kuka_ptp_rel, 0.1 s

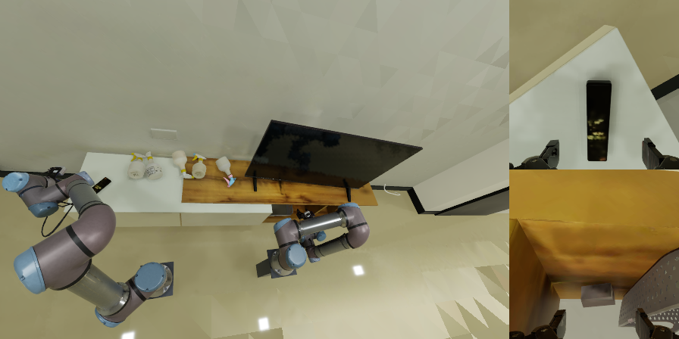R joints 6 -15 124 -207 -31 -80, 399 -714 -238, 86 1 -50, -1 100 1, 74. L joints 127 -69 101 -129 -114 75, 470 740 101, 33 -26 -91, 63 78 0, 87. Camera -119 201 1299, 49 -30 -82, -15 -95 26

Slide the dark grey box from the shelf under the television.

R: PTP_REL {A1 2.30, A2 1.03, A3 -2.89, A4 -1.40, A5 -0.88, A6 3.90}
L: PTP_REL {A1 0.33, A2 -0.39, A3 -0.80, A4 1.34, A5 -0.03, A6 0.36}
L: GRIP(87.6)
